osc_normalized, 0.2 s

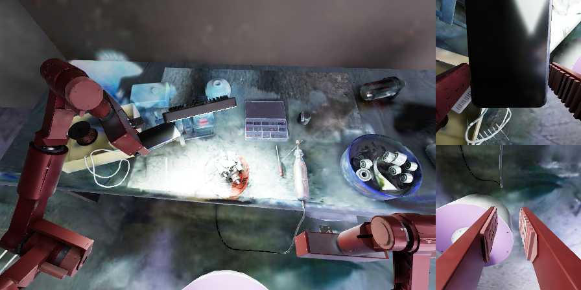R 359 -243 97, -7 0 -100, -1 -100 0, 22. L 631 290 205, 9 -9 -99, -80 -60 -2, 76. Base. Head 5 62. Camera 330 1 752, 48 7 -88, 6 -100 -5

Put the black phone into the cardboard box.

[0.000, 0.000, 0.000, 0.000, 0.000, 0.000, 0.55, 0.159, 0.254, 0.013, -0.024, -0.011, -0.077, -0.40, 0.000, 0.000, 0.000, 0.000, 0.000]
